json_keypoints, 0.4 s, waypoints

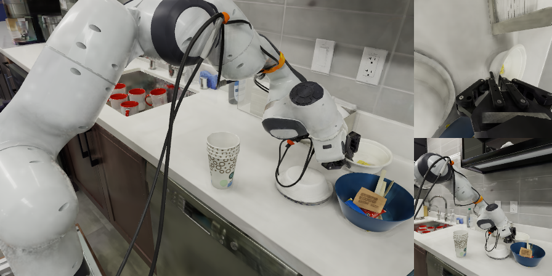R 781 -122 36, 64 -11 -76, 75 -13 65, 12. Camera 13 -455 539, 52 69 -50, 80 -60 0
{"arm": {"points": [703.7, -108.3, 126.9, 769.0, -119.7, 25.6, 793.0, -123.9, 46.7]}}

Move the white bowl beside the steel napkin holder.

{"arm": {"points": [701.4, -108.6, 128.1, 756.4, -117.8, 17.6, 801.2, -125.4, 56.9]}}
